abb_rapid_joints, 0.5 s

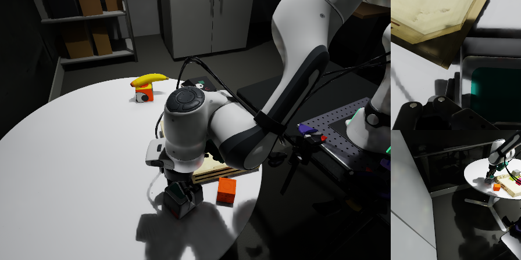R joints -9 43 4 -99 -7 142 -17, 679 -81 47, 0 0 -100, -30 95 0, 87. Camera 801 263 653, -31 -65 -70, -90 44 0
MoveAbsJ [-9.1,42.5,3.6,-98.5,-7.3,141.7,-16.7], vmax, fine, tool0;
g_MoveTo 87.0;

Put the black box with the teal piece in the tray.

MoveAbsJ [-9.1,43.4,3.5,-98.2,-7.4,142.3,-17.0], vmax, fine, tool0;
g_MoveTo 44.2;
